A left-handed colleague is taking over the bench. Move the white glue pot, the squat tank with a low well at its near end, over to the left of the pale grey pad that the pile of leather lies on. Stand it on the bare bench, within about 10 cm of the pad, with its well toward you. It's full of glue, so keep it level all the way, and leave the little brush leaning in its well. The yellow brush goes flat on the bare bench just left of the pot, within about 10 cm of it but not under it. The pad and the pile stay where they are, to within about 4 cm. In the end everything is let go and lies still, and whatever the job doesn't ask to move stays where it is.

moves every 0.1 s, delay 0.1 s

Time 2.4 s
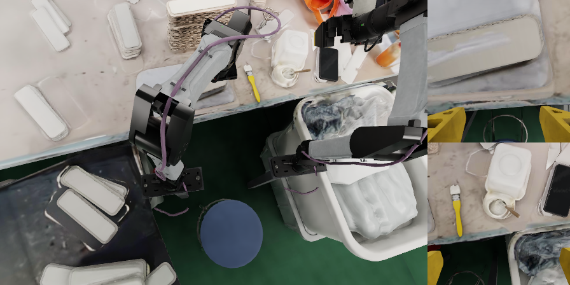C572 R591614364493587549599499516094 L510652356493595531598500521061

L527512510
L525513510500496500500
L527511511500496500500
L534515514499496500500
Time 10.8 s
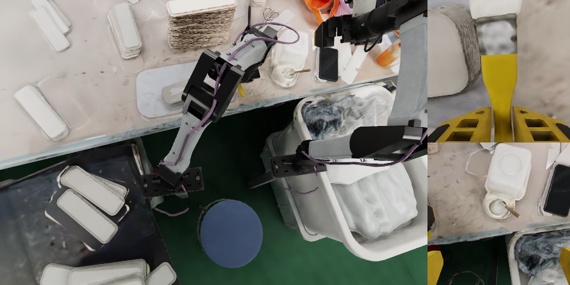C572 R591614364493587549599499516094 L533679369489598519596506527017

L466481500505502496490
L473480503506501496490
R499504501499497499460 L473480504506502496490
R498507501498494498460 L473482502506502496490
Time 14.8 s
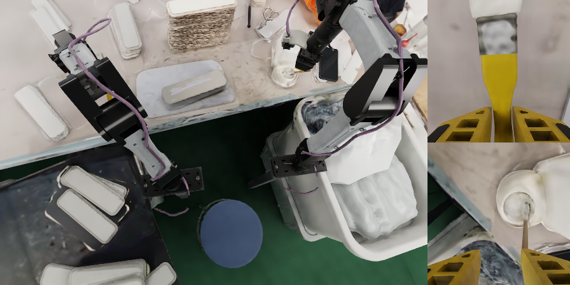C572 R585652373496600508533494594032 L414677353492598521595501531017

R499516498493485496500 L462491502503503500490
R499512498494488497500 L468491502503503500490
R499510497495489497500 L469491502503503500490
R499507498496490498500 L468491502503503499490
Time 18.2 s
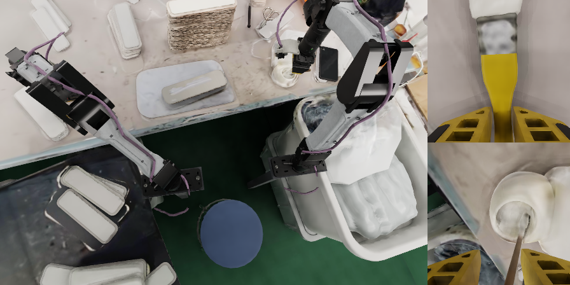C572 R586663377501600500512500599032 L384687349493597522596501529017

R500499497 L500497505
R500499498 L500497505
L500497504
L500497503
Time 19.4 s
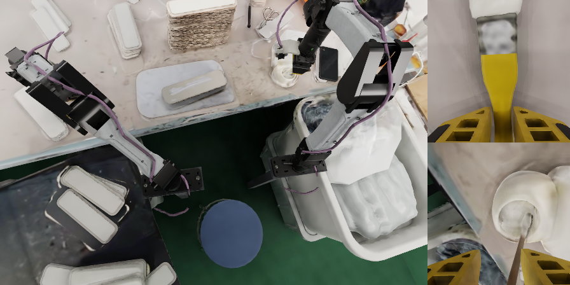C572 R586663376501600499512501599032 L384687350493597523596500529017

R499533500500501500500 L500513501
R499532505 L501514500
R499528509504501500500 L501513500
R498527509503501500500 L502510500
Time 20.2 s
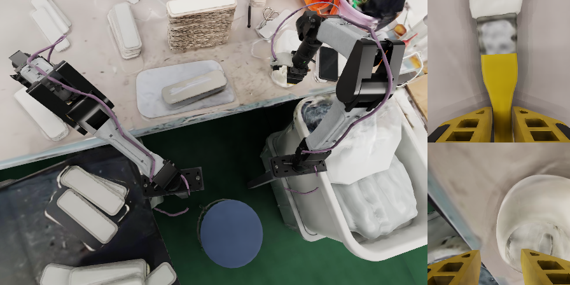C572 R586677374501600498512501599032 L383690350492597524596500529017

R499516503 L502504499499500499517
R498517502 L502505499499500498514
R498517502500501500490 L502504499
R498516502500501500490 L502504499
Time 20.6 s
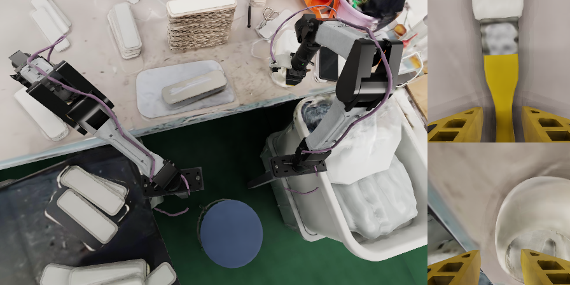C572 R586679374501600499512501599030 L383690350492597524596500529032

R499513502500501500494 L502503499
R499511502 L501503499
R499509502 L501503499
R498509501 L501503499
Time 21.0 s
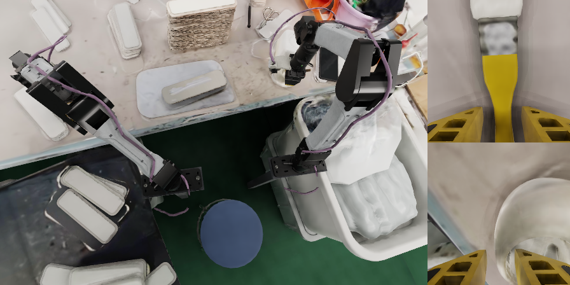C572 R586681375501600500512500599022 L383691350493597524596500529032

R498509501
R498509501
R499509500
R499509500
R499509500
R498508500
R498508501
R499507501
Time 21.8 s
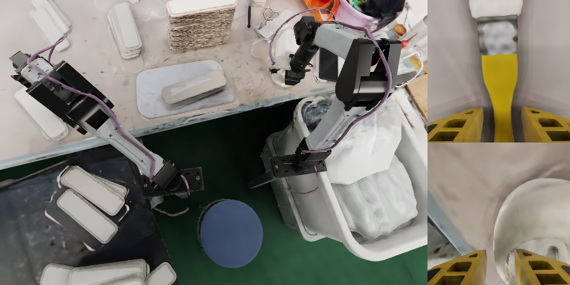C572 R586681375501600500512500599022 L383691350493597524596500529032

R499506501
R499505501
R499505501
R499505500
R499505500
R499505500
R500504500
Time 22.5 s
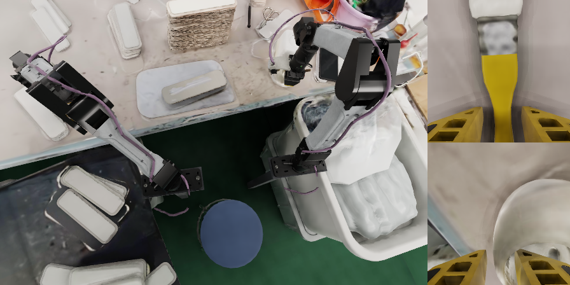C572 R586682375501600500512500599022 L383691350493597524596500529032

R500504500
R500504500
R499504500
R499504500
R499503500
R499503500
R499503500
R500504500
R500505500
R500505500
R499504500
R499503500500501500478
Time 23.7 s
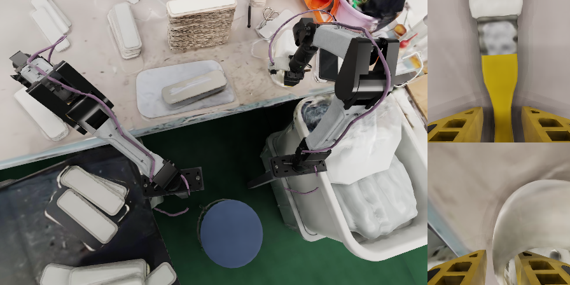C572 R586683375501600499512500599022 L383691350493597524596500529032

R499502500500501500478
R500502500500500500487
R500502502501500501487
R499502502501500501488
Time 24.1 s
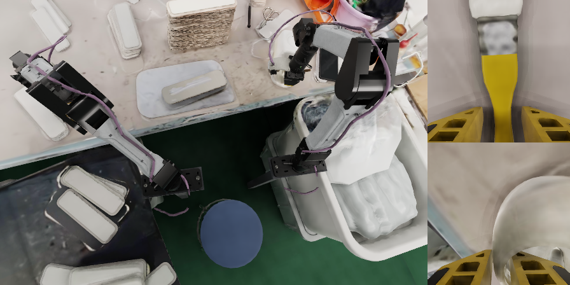C572 R586683374501600499513501599013 L383691350493597524596500529032

R499502502
R498502502
R499499506504500500490 L501486500
R499495510507500500490 L501472500
R500490512509500499490 L503458500
R500486515511500499490 L503445502501499502500
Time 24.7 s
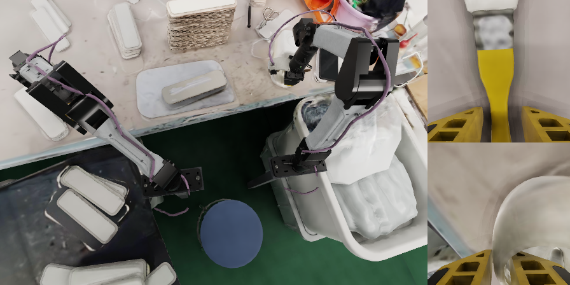C572 R586683374501600499513501599013 L385690350496598522596497529032

R501481517513500499490 L504437503502498504500
R501481517512500499490 L503445502503498504500
R501473517512500499490 L513444503503496505500
R500466517512500499490 L523445505502495506500
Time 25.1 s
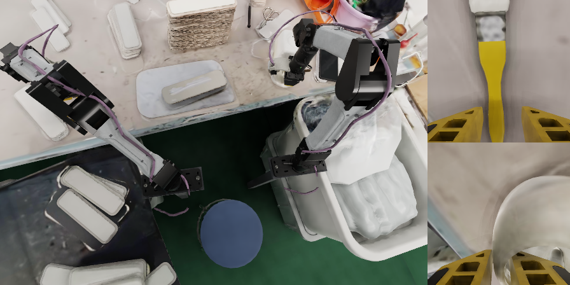C572 R586683374501600500513500599013 L386682349499598520595495531032

R500459517512501499490 L532444506502494506500
R495451519513504500490 L540452505501493505500
R489445520514507500490 L542463503501491505500
R484440521516509499490 L542472501501490505500
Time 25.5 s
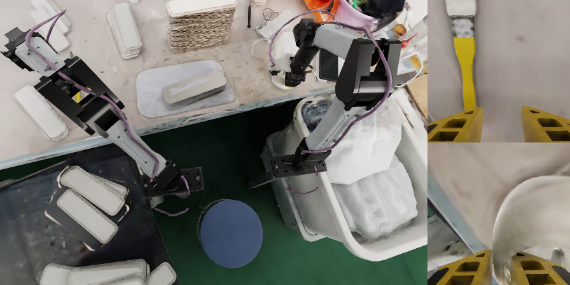C572 R586681371502600494515506599013 L397672351498598518594496534032

R485445524518507499490 L527476501502492505500
R481451524519508500490 L523475504503492507500
R477458521518510500490 L524474506504491507500
R472462517518512499490 L534474504503491507500
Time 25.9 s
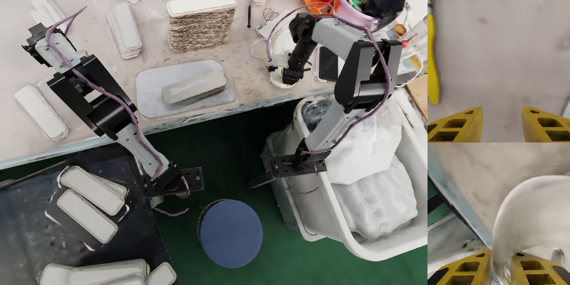C572 R581675369502600492521507598013 L410671350499599514592495540032

R478463519518509500490 L525473506505493507500
R477464520519510500490 L525474507505492508500
R477466519519512500490 L526476505505491507500
R473468516518514499490 L533477504504490506500
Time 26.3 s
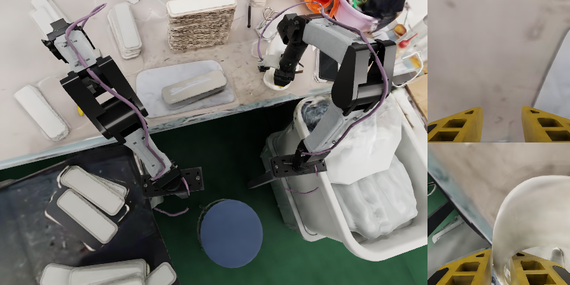C572 R573674366503600491528508596013 L421670351498599512589496545032

R478468518518510500490 L525477506505493506500
R478469516517510500490 L525477505505492506500
R477470516517512500490 L528478503504491506500
R473471514517513499490 L536479501504490505500
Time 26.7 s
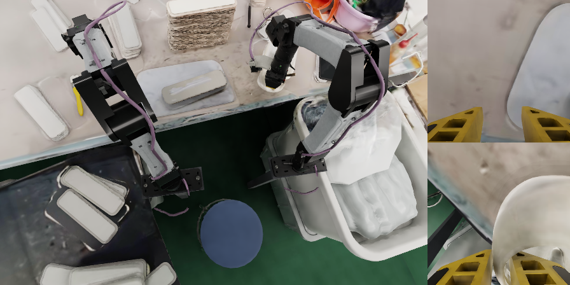C572 R565674364503600491536507593013 L432668352497599510587497549032

R478471516517510500490 L527479502505493505500
R479474517517510500490 L527479501504492505500
R482477518516511500490 L527480500504491505500
R482480518516511500490 L530481499503490504500
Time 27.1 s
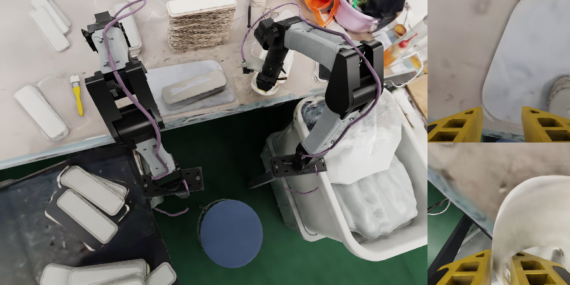C572 R558674360504599491544507590013 L443667354496600509584498554032

R484480519516508500490 L526481499504492504500
R487485521516506500490 L519481499504492504500
R490488521515506500490 L514482498504493504500
R493491521515505499490 L513482498504494504500
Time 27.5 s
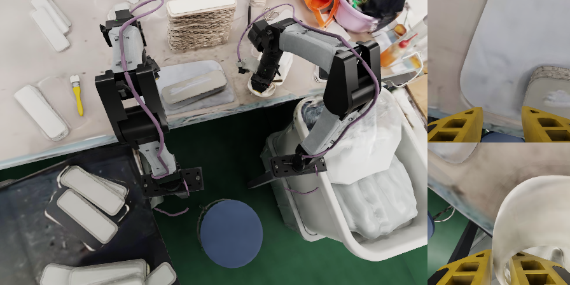C572 R554674359503600492550505587013 L452666354496600507581499558032

R494492519513504499490 L513482498505495504500
R496493519513502499490 L510482498505495504500
R496493520513502499490 L507482498505496504500
R497494521513501499490 L506483499505496504500
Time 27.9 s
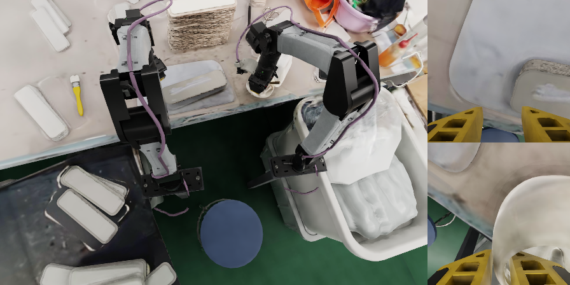C572 R553676359502600493553505585013 L457666354496600506579500561032

R497493520513501498490 L505483499505497504500
R497494521513500498490 L502483499505498504500
R498494521512500498490 L499483499505498504500
R499492521512500498490 L497483499506499505500
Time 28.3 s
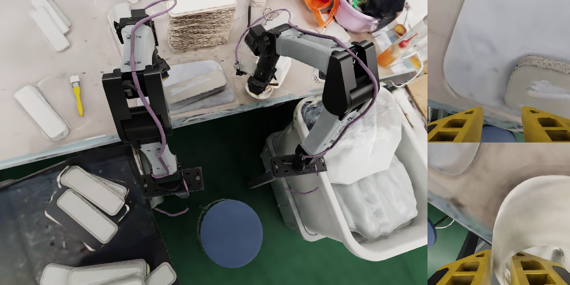C572 R552678359502600493553505585013 L460666354496600505578500562032

R499490521513500498490 L497483500506499505500
R499488521513500498490 L497483500506500504500
R499486521513500498490 L498483500506500504500
R499486521513500498490 L498483500506500504500
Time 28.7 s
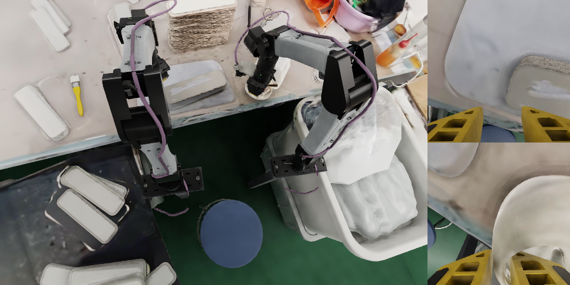C572 R552679359502600493553505585013 L459666354495600505578501563032

R499486521513500498490 L498483500506500504500
R499486521513500498490 L498483500506500504500
R499486520512500498490 L498483500506500504500
R500486520512500498490 L498485500505500504500
R500486519512500498490 L498491500503500503500
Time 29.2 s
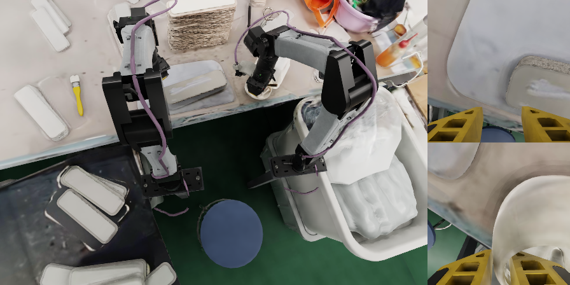C572 R552679359502600494553504585013 L459663354494599508578500563032

R501486519512500498490 L499498500
R501486518511500498490
R502486518511500498490
R502486517511500497490
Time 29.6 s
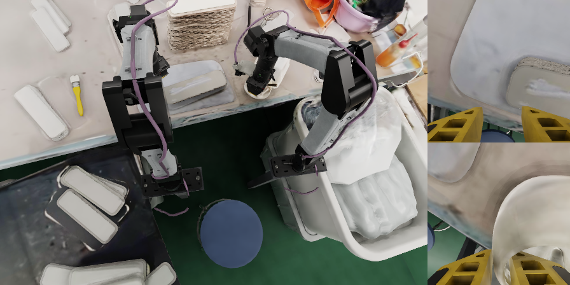C572 R551679360502600494553504585013 L459661354492599510578500563032

R502486517511500497490
R502492518513500498490
R502499518516500499490
R502501518516500499490
R502498518515500498490
R498493516512500500490
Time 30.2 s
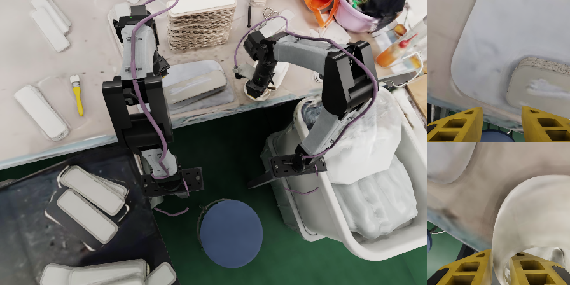C572 R552683359501600497553502585013 L459662354491599509578501563032

R496495510508501500490
R493496506506501502490
R490497502503501503490
R491497502503500503514
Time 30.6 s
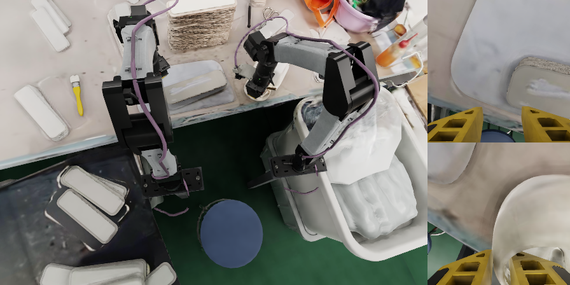C572 R552683359501600497554502584013 L459662354491599509578501563032

R491497502503500503511
R491497502504499503509
R494497500
R495497500
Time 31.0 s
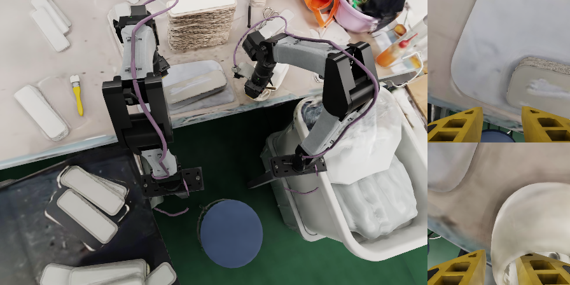C572 R551683360501600500554499584023 L459662354491599509578501563032

R495497499
R497497498501499503500
R499497497501499503500
R499484497
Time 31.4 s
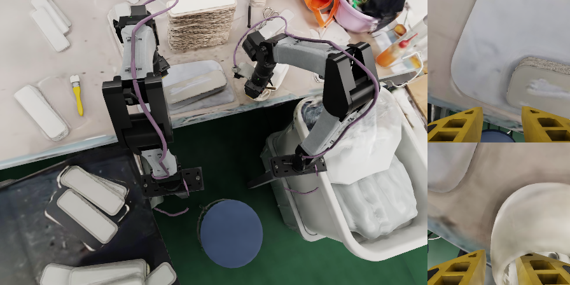C572 R551683360501600501554499584023 L459662354491599509578501563032

R499471497
R499458496 L508499501500499499500
R498449497 L518499501500498499500
R500447495 L525498501499497499500
